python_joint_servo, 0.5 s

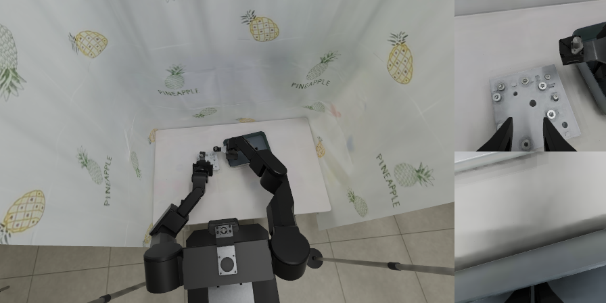R joints -59 6 71 -33 -31 50 51, 555 -69 15, 8 8 -99, 99 -14 7, 3. L joints 22 -14 -43 101 13 35 -63, 478 78 135, 74 -11 -67, -16 -99 -1, 25. Camera 30 -17 1292, 40 -2 -92, -10 -100 -2
right.servo_j([-1.033, 0.113, 1.234, -0.581, -0.541, 0.876, 0.898])
right.gripper.move(0.003)
left.servo_j([0.380, -0.241, -0.754, 1.768, 0.221, 0.614, -1.105])
left.gripper.move(0.025)

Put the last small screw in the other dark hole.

right.servo_j([-0.984, 0.189, 1.200, -0.759, -0.602, 0.841, 1.013])
right.gripper.move(0.000)
left.gripper.move(0.026)
